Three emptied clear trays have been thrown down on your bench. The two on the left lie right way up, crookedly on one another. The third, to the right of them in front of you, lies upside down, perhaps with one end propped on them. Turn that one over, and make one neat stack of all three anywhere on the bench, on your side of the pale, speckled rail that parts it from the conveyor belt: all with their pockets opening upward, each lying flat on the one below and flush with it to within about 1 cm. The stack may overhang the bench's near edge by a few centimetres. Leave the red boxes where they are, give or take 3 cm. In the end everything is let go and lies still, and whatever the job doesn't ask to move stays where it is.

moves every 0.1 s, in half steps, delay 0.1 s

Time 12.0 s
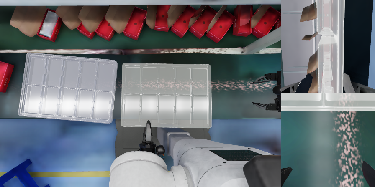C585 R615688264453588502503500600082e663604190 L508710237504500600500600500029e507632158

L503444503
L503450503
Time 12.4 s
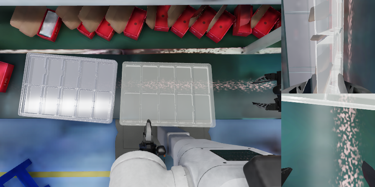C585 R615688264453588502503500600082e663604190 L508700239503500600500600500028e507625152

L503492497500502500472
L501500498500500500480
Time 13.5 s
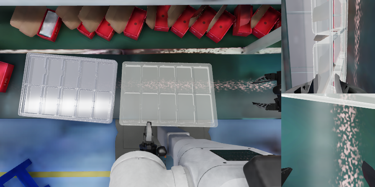C585 R615688264453588502503500600082e663604190 L508694239504500600499600500021e507619149

L490402498505498493490
L452408502503494480490e469428467
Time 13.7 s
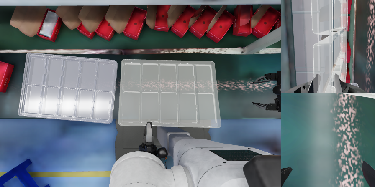C585 R615688264453588502503500600082e663604190 L508685239504498600501600502021e506612145

L418418504502492467490e452434474
L400432506502492458490
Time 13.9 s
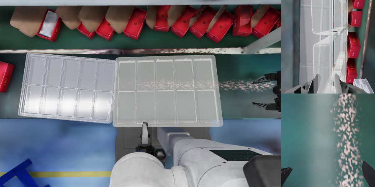C585 R615688264453588502503500600082e663604190 L499676240499497600515599503021e503606143

L389444506503490452490
L396454505503490450490
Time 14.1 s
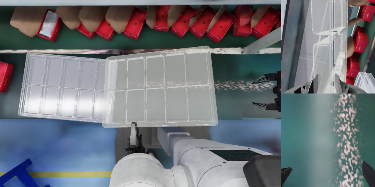C585 R615688264453588502503500600082e663604190 L487671240494497600533594505021e498602141

L405460504505492453490
L414468503507492451490
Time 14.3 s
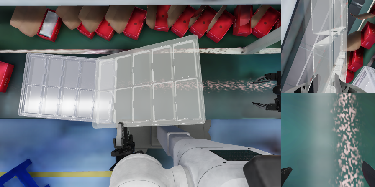C585 R615688264453588502503500600082e663604190 L477667240490497599550586508021e493599141

L418472504507492451490
L421478507507494451490
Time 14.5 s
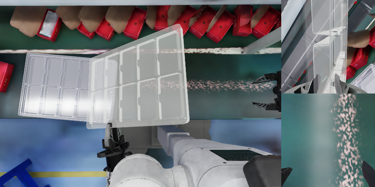C585 R615688264453588502503500600082e663604190 L468664240485497599565575513021e488596141

L420480509510496450490
L421486512508498450490
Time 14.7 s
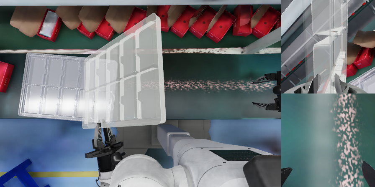C585 R615688264453588502503500600082e663604190 L459662241481496598578560517021e481594142

L422492514508498450490
L421494513507498451490
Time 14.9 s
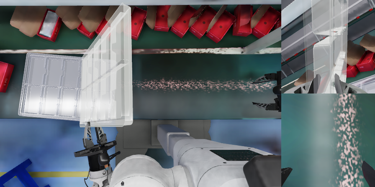C585 R615688264453588502503500600082e663604190 L450662242479497598588543520021e474593144

L422496514505498451490e485500505
L428494510506498449490e497500501
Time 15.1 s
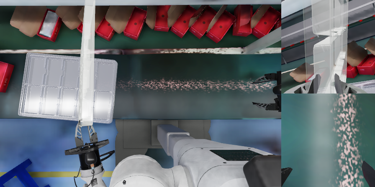C585 R615688264453588502503500600082e663604190 L443662244478501598594527521021e472593145

L435492508507498445490
L442494507506496443490
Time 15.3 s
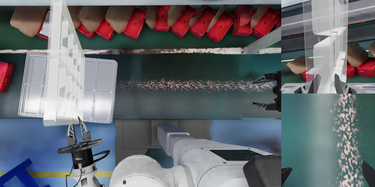C585 R615688264453588502503500600082e663604190 L438663244478503597597510522021e472593145

L451496506505498440490e520506492
L469498504504498442490e522506493
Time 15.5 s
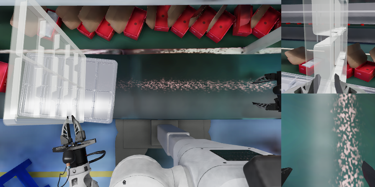C585 R615688264453588502503500600082e663604190 L433664245479509597597486522021e473593144

L480500501503496450490
L496510501501498449490
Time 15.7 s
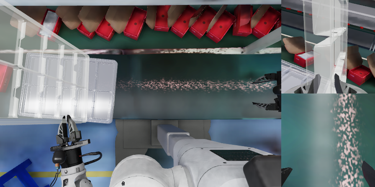C585 R615688264453588502503500600082e663604190 L431664244479512597592468524021e474593144

L504518501501502449490e514514497
L503524499501502449490e518528496
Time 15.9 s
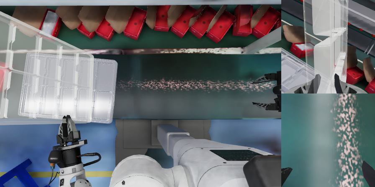C585 R615688264453588502503500600082e663604190 L432667245484517597584450522021e474594144

L494526498503498450490
L496532499503500450490
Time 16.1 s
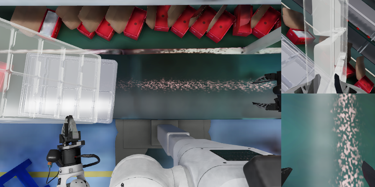C585 R615688264453588502503500600082e663604190 L432670244486519597572434523021e474596144

L502540501501502449490e502540507
L504546501499502451490e505550508
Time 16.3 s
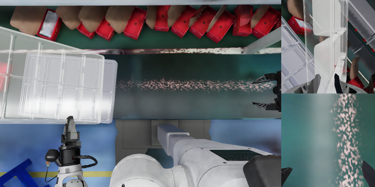C585 R615688264453588502503500600082e663604190 L433676243493523597558421523021e474599145

L497542503503500452490
L499546504501502449490
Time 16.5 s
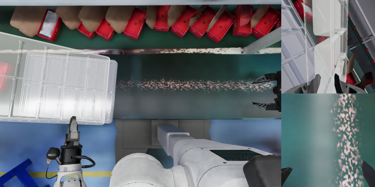C585 R615688264453588502503500600082e663604190 L433680243497524597542412523021e473603146

L500548506501502449490e478548524
L500540506501502458490e490548522
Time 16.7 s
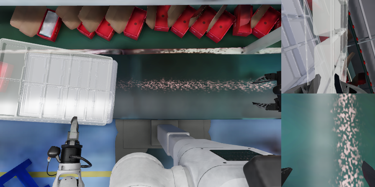C585 R615688264453588502503500600082e663604190 L434686242503525597524406524021e470607149

L497532509502500465490
L497524509501500473490
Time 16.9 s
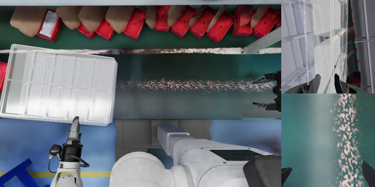C585 R615688264453588502503500600082e663604190 L434690242507525597511403524021e469611151

L499518508501500481490
L498506506502500490490
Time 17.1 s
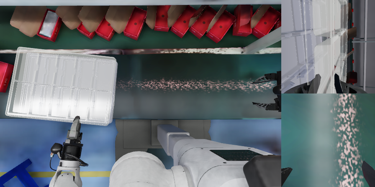C585 R615688264453588502503500600082e663604190 L434693243509525596504403525021e467612152

L498498506
L498496506
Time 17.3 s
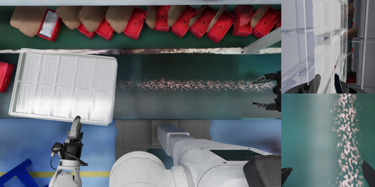C585 R615688264453588502503500600082e663604190 L434693243509525596502403525021e467613153

L498496506
L498496506
L497496503
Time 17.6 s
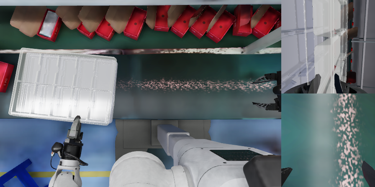C585 R615688264453588502503500600082e663604190 L434693243509524597502403524021e467613153

L497496503
hold
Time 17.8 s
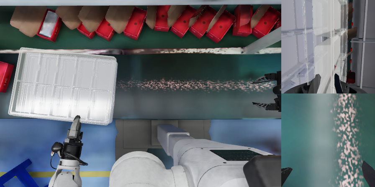C585 R615688264453588502503500600082e663604190 L434693243509524597502403524021e467613153

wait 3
L499508497493498502490
L496518492487496502490
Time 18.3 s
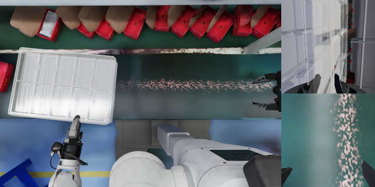C585 R615688264453588502503500600082e663604190 L433693244509526596502403526021e467613153

L499518491489496500490
L499518491493498502490
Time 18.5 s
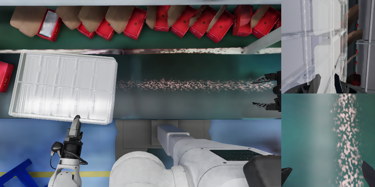C585 R615688264453588502503500600082e663604190 L433695243507530595502405530021e467612152

L499516496
L501520496e511520504
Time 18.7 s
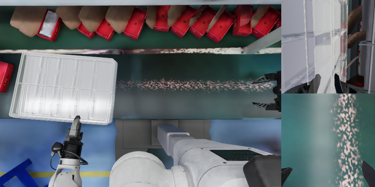C585 R615688264453588502503500600082e663604190 L433697242507531595503405531021e467613152

L502514505e511520504
L502506511
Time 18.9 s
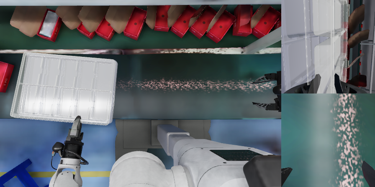C585 R615688264453588502503500600082e663604190 L433698243507531595503405531021e468615153

L502504507
hold
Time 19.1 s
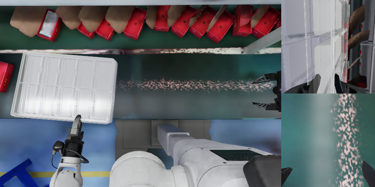C585 R615688264453588502503500600082e663604190 L433698244507531595503405531021e468615153

hold
hold
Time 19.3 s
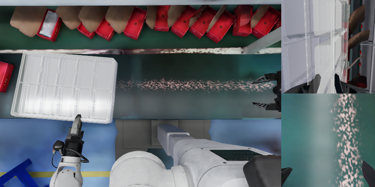C585 R615688264453588502503500600082e663604190 L433698244507531595503405531021e468615153

hold
L502498501500500500516
L501494503500500500516
L498494487491500501512
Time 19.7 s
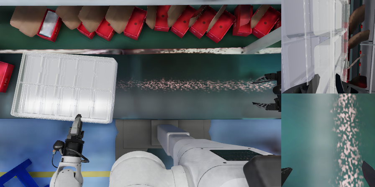C585 R615688264453588502503500600082e663604190 L433698244507531595503405531034e469615153

L496500469483500500500
L496500452478500503500
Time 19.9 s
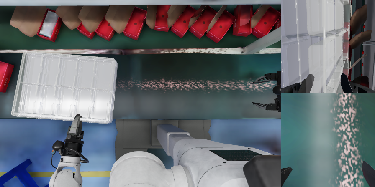C585 R615688264453588502503500600082e663604190 L433698242507537593503407536035e469612151

L497498445475500504500e525462473
L496476441485500501500e536464473
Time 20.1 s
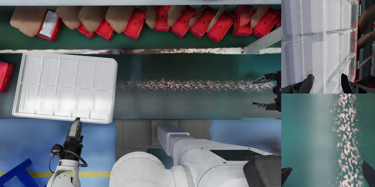C585 R615688264453588502503500600082e663604190 L433698237507545589504411545035e471608149

L493456442
L493460450
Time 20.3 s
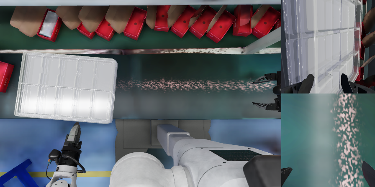C585 R615688264453588502503500600082e663604190 L432694232506545589504411545035e473605147

L496470458e536482483
L500484477e531498490
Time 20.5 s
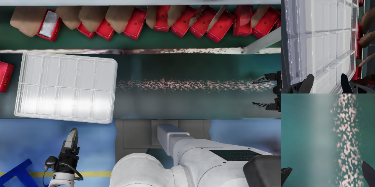C585 R615688264453588502503500600082e663604190 L432691227507547588504412547035e476602145

L496494494
hold
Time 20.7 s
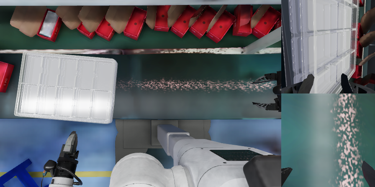C585 R615688264453588502503500600082e663604190 L431690226506546588504411546035e478602145

hold
hold
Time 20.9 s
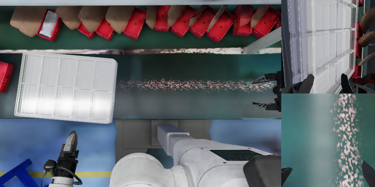C585 R615688264453588502503500600082e663604190 L431690226506546588504411546035e478603145

hold
hold
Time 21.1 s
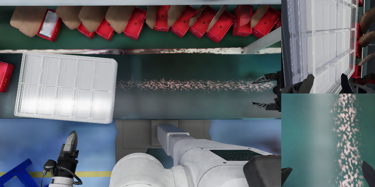C585 R615688264453588502503500600082e663604190 L431690226506546588504411546035e478603145

hold
hold
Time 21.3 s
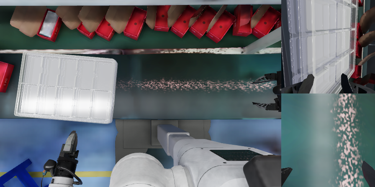C585 R615688264453588502503500600082e663604190 L431690226506546588504411546035e478603145

hold
hold
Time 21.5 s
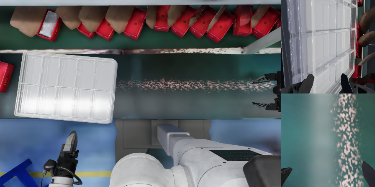C585 R615688264453588502503500600082e663604190 L431690226506546588504411546035e478603145

hold
hold
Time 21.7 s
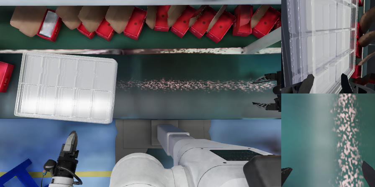C585 R615688264453588502503500600082e663604190 L431690226506546588504411546035e478603145

hold
hold
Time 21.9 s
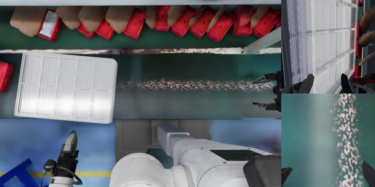C585 R615688264453588502503500600082e663604190 L431690226506546588504411546035e478603145

done
